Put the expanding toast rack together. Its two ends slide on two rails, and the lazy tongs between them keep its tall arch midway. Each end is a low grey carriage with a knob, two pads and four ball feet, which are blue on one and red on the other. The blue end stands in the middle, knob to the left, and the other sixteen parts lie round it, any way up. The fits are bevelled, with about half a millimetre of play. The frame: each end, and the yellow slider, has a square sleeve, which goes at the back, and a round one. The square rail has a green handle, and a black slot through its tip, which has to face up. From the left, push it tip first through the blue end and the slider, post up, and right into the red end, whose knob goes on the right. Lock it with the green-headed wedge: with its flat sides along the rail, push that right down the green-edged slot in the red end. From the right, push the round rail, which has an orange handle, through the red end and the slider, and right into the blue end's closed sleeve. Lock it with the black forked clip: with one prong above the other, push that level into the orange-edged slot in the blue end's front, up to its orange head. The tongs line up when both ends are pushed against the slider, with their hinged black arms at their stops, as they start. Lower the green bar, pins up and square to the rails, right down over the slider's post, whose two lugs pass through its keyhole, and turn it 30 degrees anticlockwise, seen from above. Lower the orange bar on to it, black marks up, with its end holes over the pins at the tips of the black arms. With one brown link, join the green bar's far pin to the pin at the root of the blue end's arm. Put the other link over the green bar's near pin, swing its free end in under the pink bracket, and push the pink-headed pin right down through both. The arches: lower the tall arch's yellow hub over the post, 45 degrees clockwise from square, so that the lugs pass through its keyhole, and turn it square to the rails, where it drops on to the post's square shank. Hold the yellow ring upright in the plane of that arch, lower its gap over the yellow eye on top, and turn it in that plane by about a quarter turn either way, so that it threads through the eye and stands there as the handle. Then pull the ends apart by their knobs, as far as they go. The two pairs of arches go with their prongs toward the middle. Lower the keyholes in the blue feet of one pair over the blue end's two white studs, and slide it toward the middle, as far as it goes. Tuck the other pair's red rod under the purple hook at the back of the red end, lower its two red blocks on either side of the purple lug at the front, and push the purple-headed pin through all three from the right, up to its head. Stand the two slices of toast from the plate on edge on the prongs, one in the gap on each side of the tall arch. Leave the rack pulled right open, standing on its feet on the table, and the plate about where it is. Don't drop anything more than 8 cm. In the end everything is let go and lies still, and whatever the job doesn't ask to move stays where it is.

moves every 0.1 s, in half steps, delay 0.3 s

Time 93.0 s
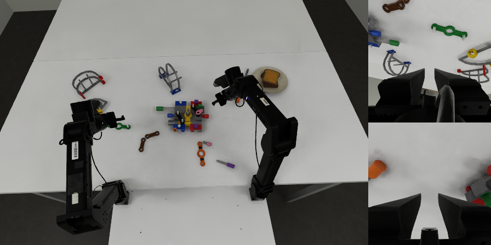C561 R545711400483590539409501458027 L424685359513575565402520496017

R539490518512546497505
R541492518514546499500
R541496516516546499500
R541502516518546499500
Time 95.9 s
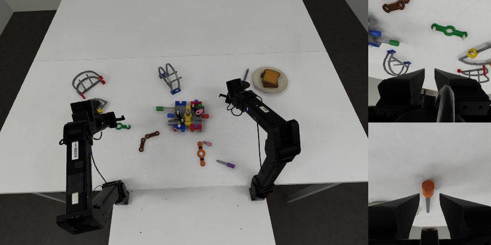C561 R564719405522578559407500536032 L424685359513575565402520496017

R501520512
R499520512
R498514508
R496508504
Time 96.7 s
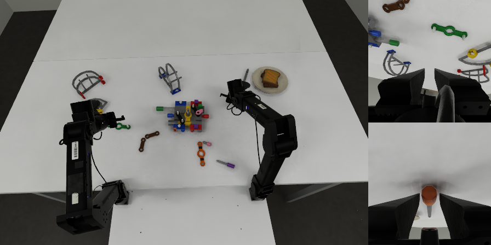C561 R565724409522578559407499537021 L424685359513575565402520496017

R498504498498500500479
R498482498
R500462498
R500448498
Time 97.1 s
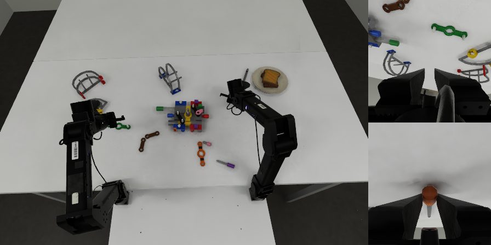C561 R565724409522578559407499536021 L424685359513575565402520496017

R502438502
R504458502
R506480500
R504490500
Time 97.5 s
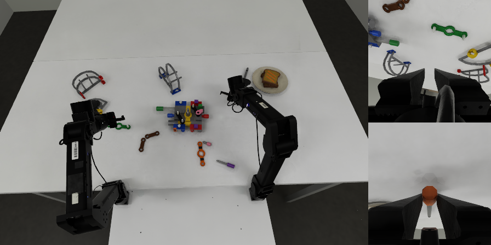C561 R565716409522579557407500536021 L424685359513575565402520496017

R504490502
R504488504
R504488504
R502490504
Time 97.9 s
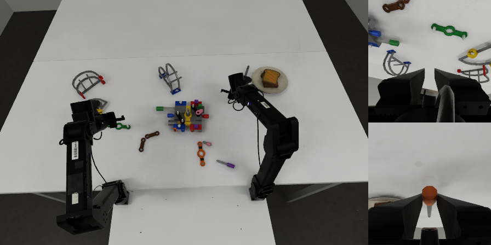C561 R565716408522580556407500536021 L424685359513575565402520496017

R502492504
R504494502
R502494502
hold
hold
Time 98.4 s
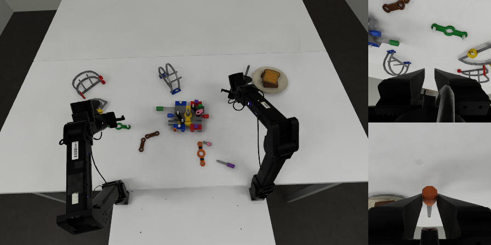C561 R565715408522579557407500536021 L424685359513575565402520496017

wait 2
R510488492496488496490 L510504508498510504500
R521476483492478492490 L519506517496522506500
R525466473488466489490 L527508525496534508500
R526466467485460487490 L535510526496540510500
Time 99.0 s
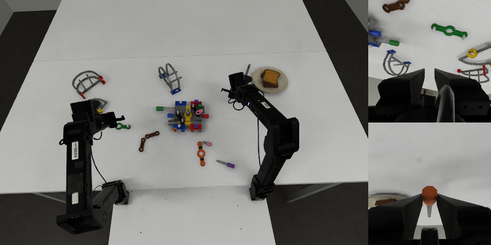C561 R566713408522578558406502533021 L425685360514576564402519499017

R522466463485456487490 L539510526498542510500
R520464461486456489490 L539512526498542508500
R518462459488456489490 L539512526500544508500
R516464459488456489490 L541514524500544506500
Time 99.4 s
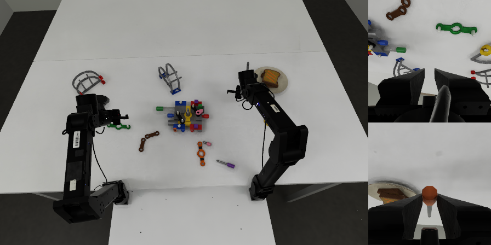C561 R572706403516580557402510514022 L429687364523579557403515518017

R512464455491454488490 L541514524500544506505
R510464452492454490490 L543516522500544506505
R508464452494452490490 L545518520502544504500
R506466452494452490490 L545518520502544504500
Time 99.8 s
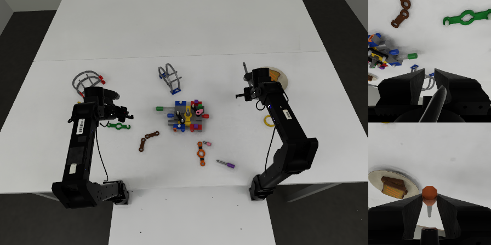C561 R578696395508583556403519486022 L437691370534581548411511545020

R500468450496452490490 L545518520502544502500
R497472448496452492490 L547520518502544502500
R496484454494454494490 L549522516502544500500
R494496458492454496490 L549522514502546498500
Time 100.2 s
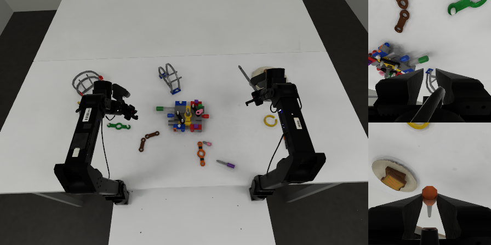C561 R582689386501583556413528460021 L445695375543582538426508567021

R492514466486454497490 L549524512504544498500
R489524469484454499490 L550526510504544498500
R489536475480454505490 L551526512504544496505
R487544477478456507490 L552528510504544494505
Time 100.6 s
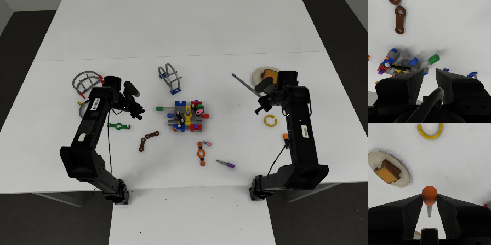C561 R584688380494586551425530441021 L452699378550582528444507583021

R485546479479456511490 L554530505504544494500
R485542477479456515490 L554530503504544494500
R483538475483456521490 L556532503504544492500
R481536473483458523490 L556534501504544490500
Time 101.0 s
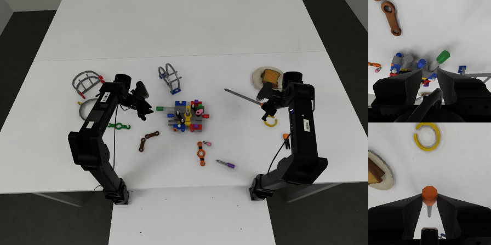C561 R586697376483592535445520419022 L462706381557581514471504596026

R479532473487458527490 L552532499502540490500
R477528475489458529490 L546528496502536490500
R477522475492460534490 L528516493500522492500
R477520475494462538490 L514506493498510494500
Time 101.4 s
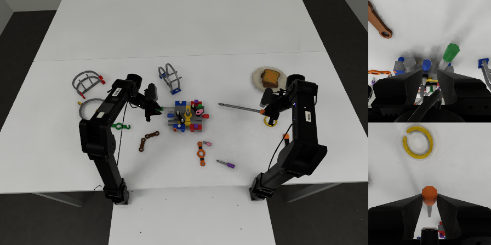C561 R587704373470593521462508408021 L470712382562578503494501600026

R477514475496466542490 L506500494498504496500
R475510477498468542490 L506500494
R463516482502474538490 L506500494
R455522486502482534490 L506500494
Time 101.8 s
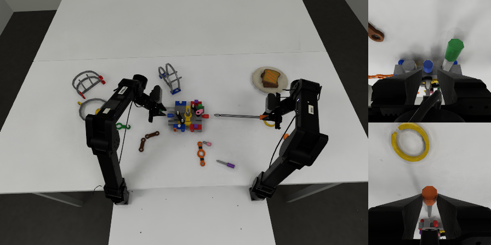C561 R587710370451587507485500401022 L473714382563577499502499600026

R456518492501490528490 L504500494
R460514496499496520490 L502502496
R462508496499500516490
R464506494497500516490
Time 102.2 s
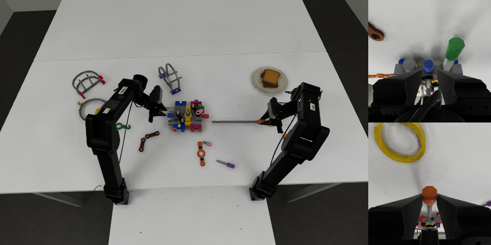C561 R585715369441581503495500400021 L474714382564577498503500600026

R468500494497502516490
R468500494497502514490
R468500494497502514490
R468500494497504514490
